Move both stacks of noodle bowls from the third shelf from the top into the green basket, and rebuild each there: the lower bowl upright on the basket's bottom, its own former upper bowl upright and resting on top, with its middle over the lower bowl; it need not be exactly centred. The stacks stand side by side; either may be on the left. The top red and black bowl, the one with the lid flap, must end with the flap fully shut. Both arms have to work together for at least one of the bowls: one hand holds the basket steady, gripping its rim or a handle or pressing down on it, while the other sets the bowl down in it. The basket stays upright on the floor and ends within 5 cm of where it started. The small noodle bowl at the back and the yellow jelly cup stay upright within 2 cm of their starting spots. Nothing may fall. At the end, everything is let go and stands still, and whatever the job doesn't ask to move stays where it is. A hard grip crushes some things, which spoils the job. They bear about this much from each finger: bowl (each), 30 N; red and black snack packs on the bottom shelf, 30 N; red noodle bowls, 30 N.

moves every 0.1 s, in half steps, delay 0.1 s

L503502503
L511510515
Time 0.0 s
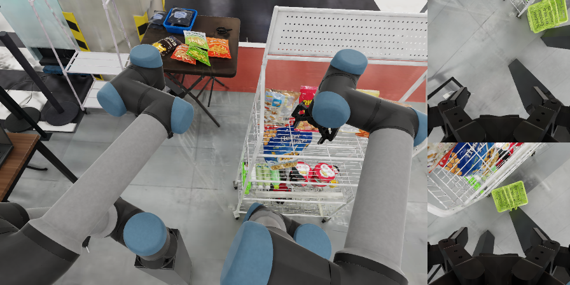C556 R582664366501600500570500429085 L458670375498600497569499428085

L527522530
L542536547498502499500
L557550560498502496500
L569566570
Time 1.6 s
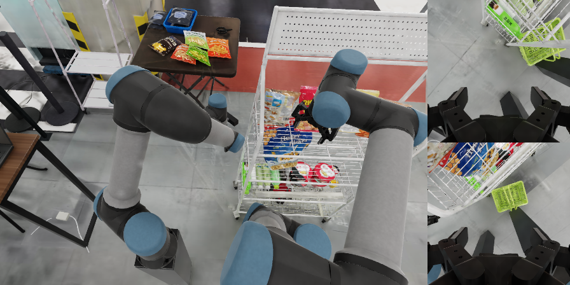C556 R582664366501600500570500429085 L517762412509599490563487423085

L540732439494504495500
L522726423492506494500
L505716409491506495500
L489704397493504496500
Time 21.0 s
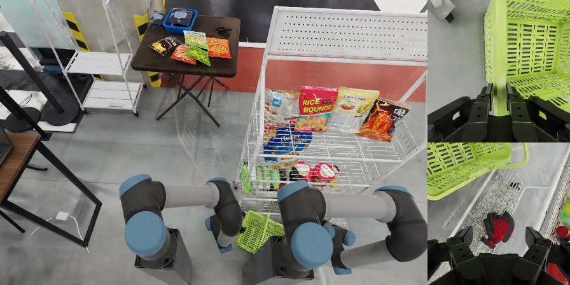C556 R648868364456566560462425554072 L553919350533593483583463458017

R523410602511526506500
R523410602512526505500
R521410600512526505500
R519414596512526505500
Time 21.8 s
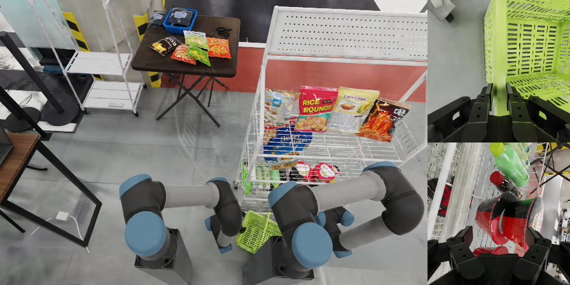C556 R653841395472555579482417552072 L553919350533593483583463458017

R504482517
R505494504
R502496501
R503496503
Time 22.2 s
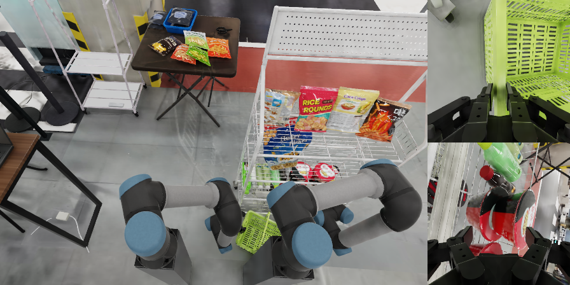C556 R654838398474554580484416552072 L553919350533593483583463458017

R502496501
R503496503
R502496501
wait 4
R500502510
R496506520
R494508526
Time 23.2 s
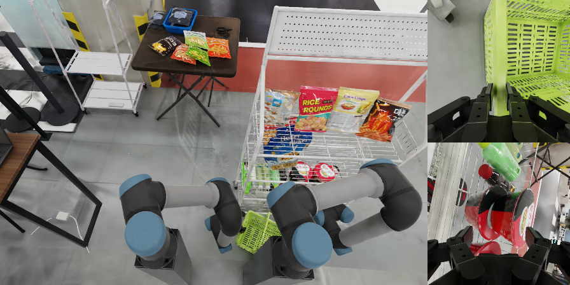C556 R655838400475554580483416552072 L553919350533593483583463458017

R490510525
R490510525
R488512527
R487512525
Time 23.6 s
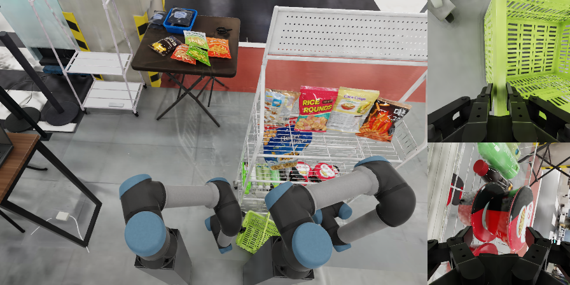C556 R654839405475554580483416551072 L553919350533593483583463458017

R487514523
R489512514
R490512512
R489510514
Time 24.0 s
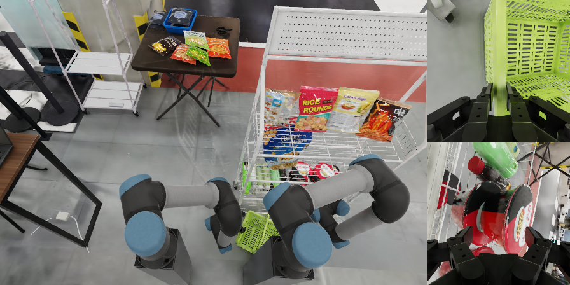C556 R653839409475554580483416551072 L553919350533593483583463458017

R489510514
R489510514
R490512512
R490512512
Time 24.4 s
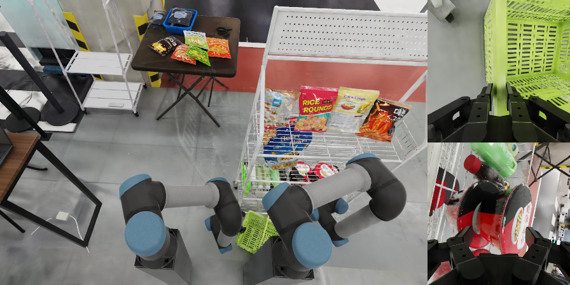C556 R652840412475554580483416551072 L553919350533593483583463458017

R491512508
R489510507
R489510507
R489510507
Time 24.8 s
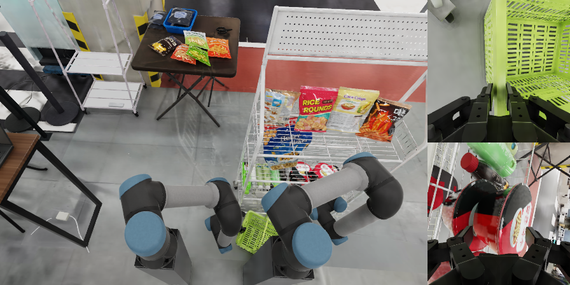C556 R651840414475554580483416551072 L553919350533593483583463458017

R491510505
R492510504
R492510504
R493510502
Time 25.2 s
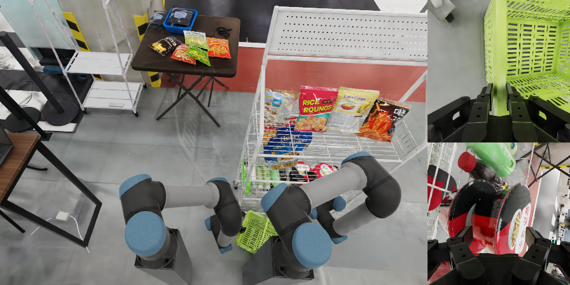C556 R651841415475554580483416551072 L553919350533593483583463458017

R493508499
R493506496497500500488
R493506496497500500488
R494504498499500502481
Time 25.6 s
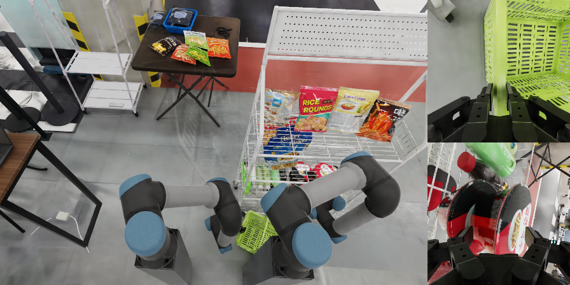C556 R650841415475555580483416552060 L553919350533593483583463458017

R497502497500500500492
R497500497500500500485
R498500499500500500493
R500498500500500500474
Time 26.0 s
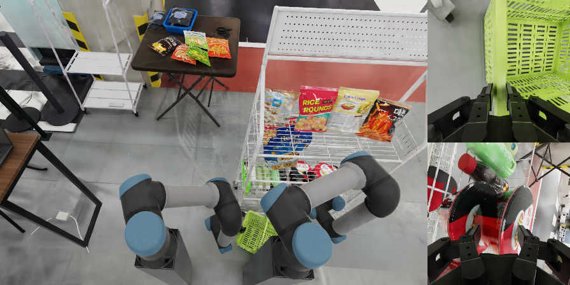C556 R650841415475554580483416552045 L553919350533593483583463458017

R500498500499500502481
R500492497503500503460
R500486500509500505460
R500486500509500502460
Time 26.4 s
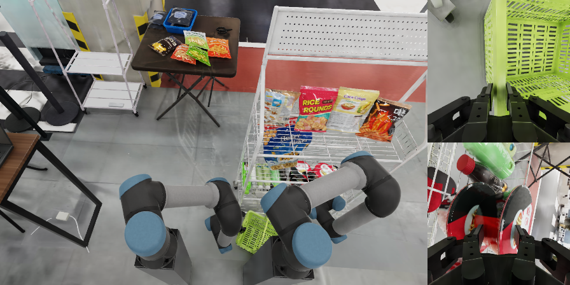C556 R650840415474553581484415551038 L553919350533593483583463458017

R500496500504500501466
R500502497500500500473
R501502498500500500475
R498502499500500500475
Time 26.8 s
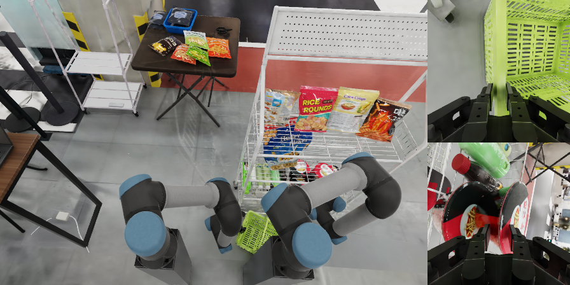C556 R650839416474550582484414548026 L553919350533593483583463458017

R498502499500500500475
R500500500500500500514
R500500500500500500513
R501496493502500501513
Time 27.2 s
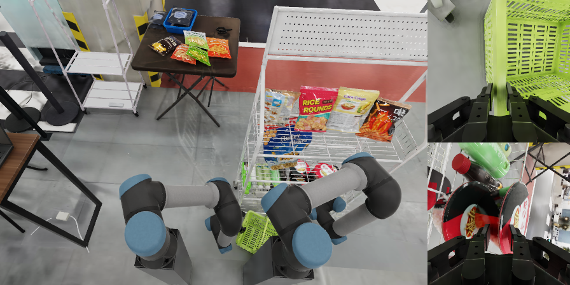C556 R650839415474550582484414548029 L553919350533593483583463458017

R502494488502502501506
R503492487
R503490490504502501500
R502490488507502501500
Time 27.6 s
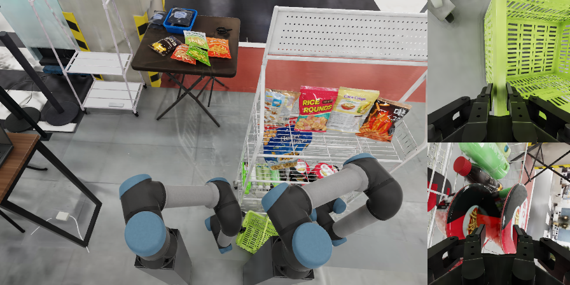C556 R650838413474549583485413547038 L553919350533593483583463458017

R502490488509504502500
R500494490509504502500
R499494492509504502500
R496496492509504502500
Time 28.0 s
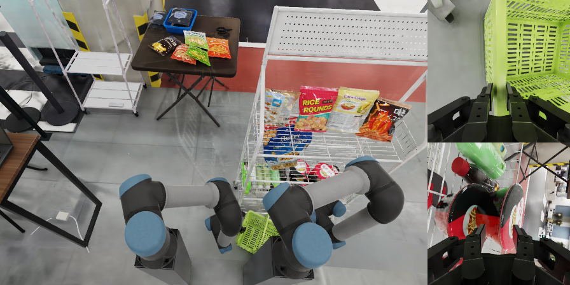C556 R650837412475545586487411543038 L553919350533593483583463458017

R496496492506504502500
R498496493506502502500
R498496493506502502500
R498498493506502502500
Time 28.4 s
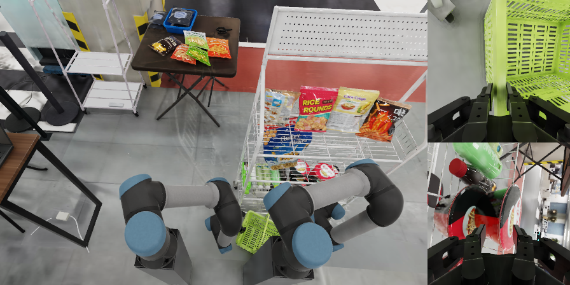C556 R650836410476541588489409540038 L553919350533593483583463458017

R497498495506504502500
R498498496506502502492
R498498496507502501492
R499498494507502501493
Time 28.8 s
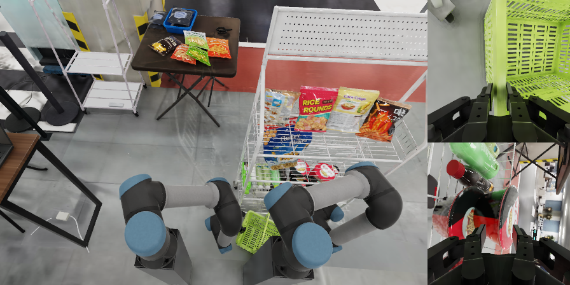C556 R649836409477538590491407536030 L553919350533593483583463458017

R497498495507504501500
R497498495506504502500
R497498495506504502500
R498498496
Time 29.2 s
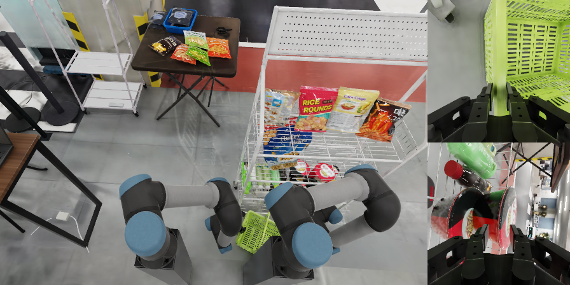C556 R649836409479534592492406533030 L553919350533593483583463458017

R498498496506502502500
R498498496506502502500
R498498496
hold
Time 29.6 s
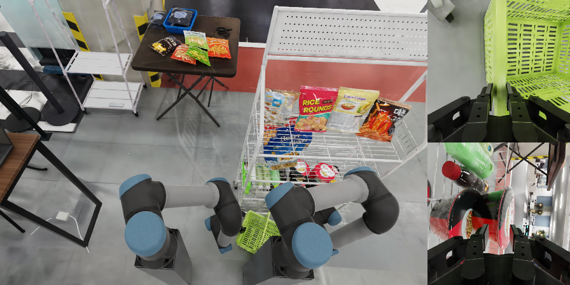C556 R649835408480531593494405530030 L553919350533593483583463458017

hold
hold
R501502506
R498504512
R497504513
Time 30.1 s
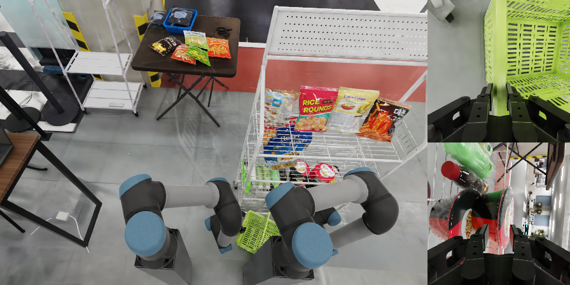C556 R649835408480531593494405530030 L553919350533593483583463458017

R495504512
R495504512
R497506513
R497504510
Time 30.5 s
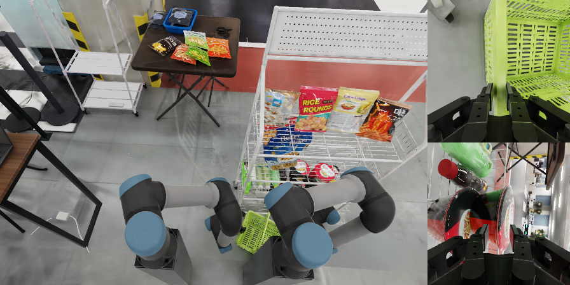C556 R648836410480530593494405530030 L553919350533593483583463458017

R497504510
R495504509
R495504509
R496504507
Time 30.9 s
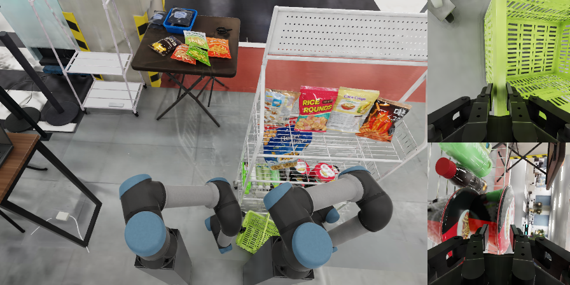C556 R648836412480530593494405530030 L553919350533593483583463458017

R496504507
R496502505
R497502503
R497500500498500499487
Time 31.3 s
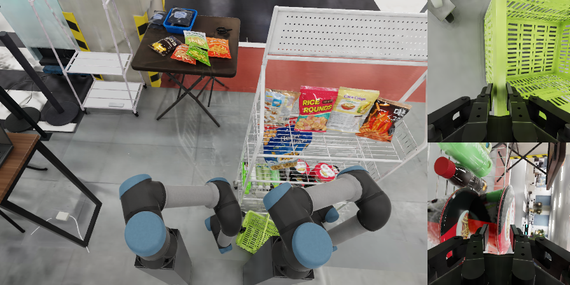C556 R648837413480531593494405530030 L553919350533593483583463458017

R499500502498500499487
R499500502500500500488
hold
hold
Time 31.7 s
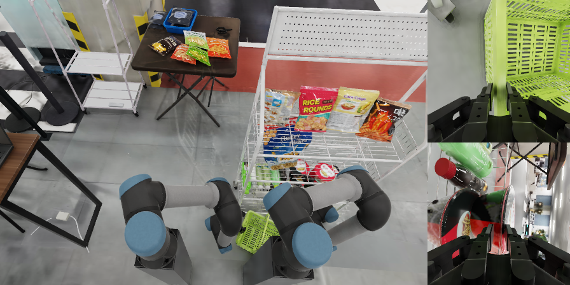C556 R648837413480531593494405530017 L553919350533593483583463458017

hold
hold
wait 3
R500498500500500500483
R500498500500500500483
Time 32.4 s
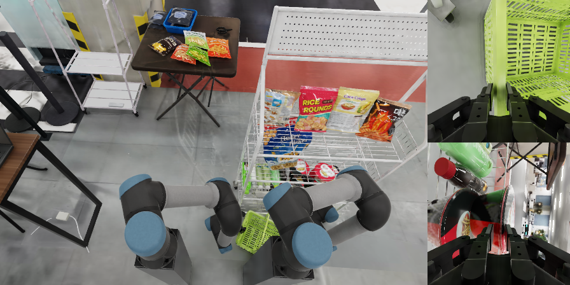C556 R648837413480531593494405530016 L553919350533593483583463458017

R500492500503500500484
R502488501507500501500
R500484500512500502500
R500486500510500503500
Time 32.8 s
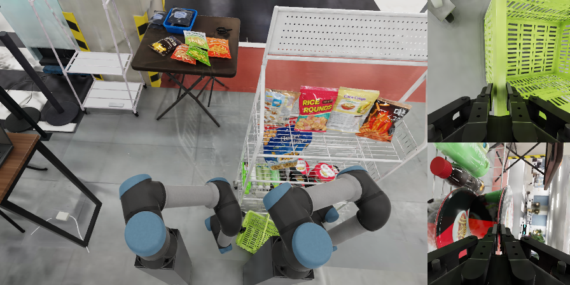C556 R648835413480527594494404526003 L553919350533593483583463458017

R500492497506500502497
hold
R498502496
hold
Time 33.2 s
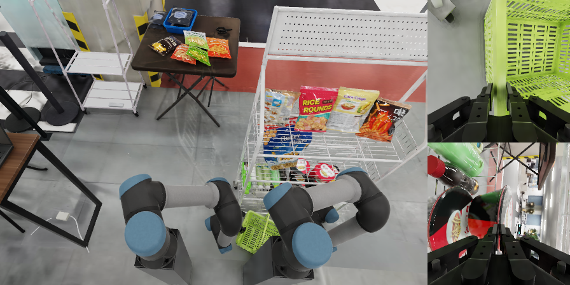C556 R648834413479524595495403524003 L553919350533593483583463458017

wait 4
R502500491
R505498481
R508498475
R510496475
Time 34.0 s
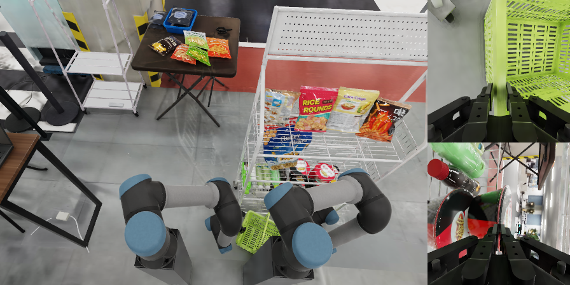C556 R648834410479524595495403524003 L553919350533593483583463458017

R512496473
R512496473
R512496473
R513494475
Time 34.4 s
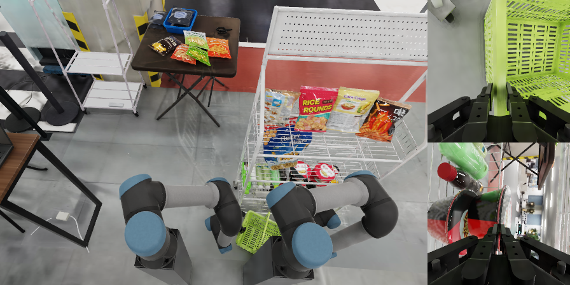C556 R649834406479524595496403524003 L553919350533593483583463458017

R513494475
R513494475
R511494483
R510494485
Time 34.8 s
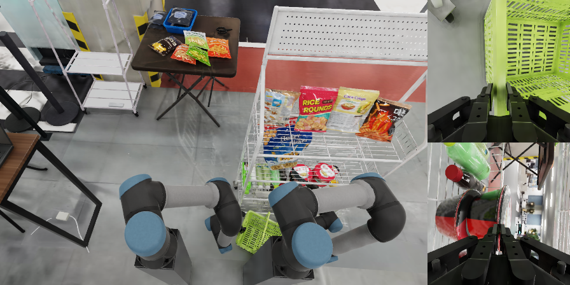C556 R650834400479524595496403524003 L553919350533593483583463458017

R510496485
R511496483
R511494486
R510494488
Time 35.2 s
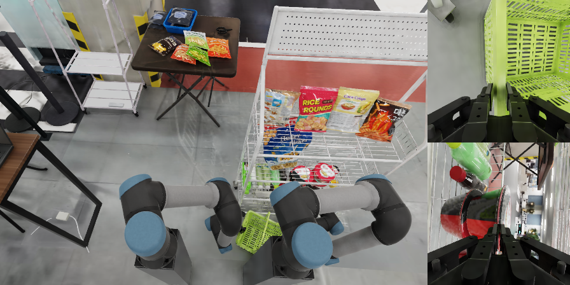C556 R650834398479524595496403524003 L553919350533593483583463458017

R509496486
R510496488
R509496492
R508496494
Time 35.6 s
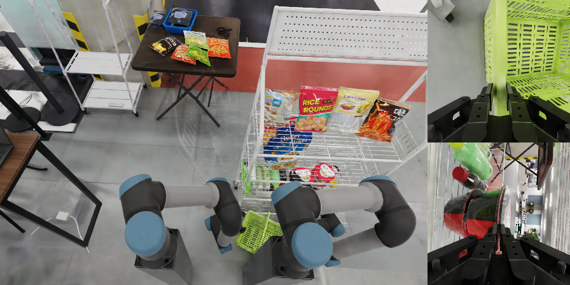C556 R651834396479524595496403524003 L553919350533593483583463458017

R508498494
R508498491
R508498494
R508498494
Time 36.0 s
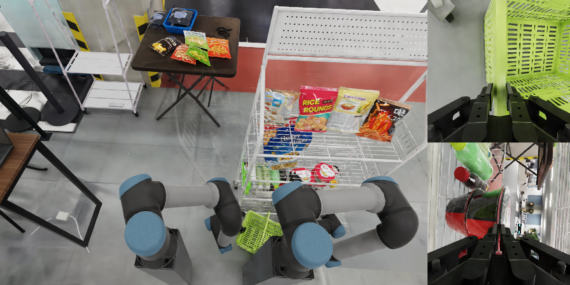C556 R651834394479524595496403524003 L553919350533593483583463458017

R508498494
R508498494
R507498495
R507498498
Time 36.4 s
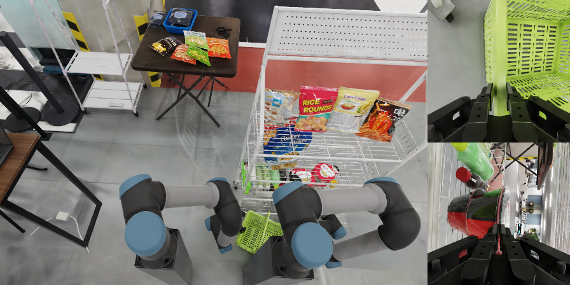C556 R652835393479524595496403524003 L553919350533593483583463458017

R507500498
R507502498
R507502498
R506502499
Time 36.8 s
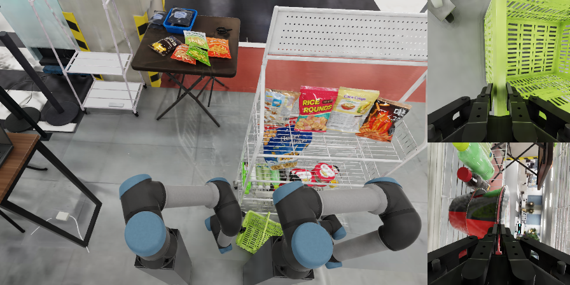C556 R652835392479524595495403524003 L553919350533593483583463458017

R504504498
R504504498
R503506497
R503506497
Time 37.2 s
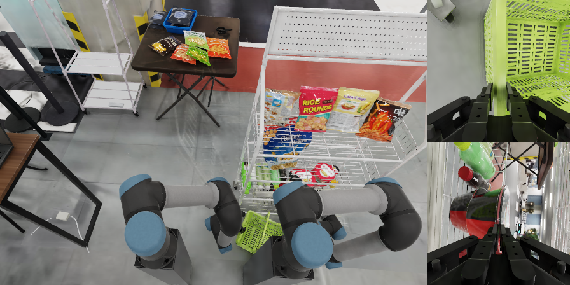C556 R652835392479524595495403524003 L553919350533593483583463458017

R503504497
hold
R500502500498500499540
R502502501498500499540
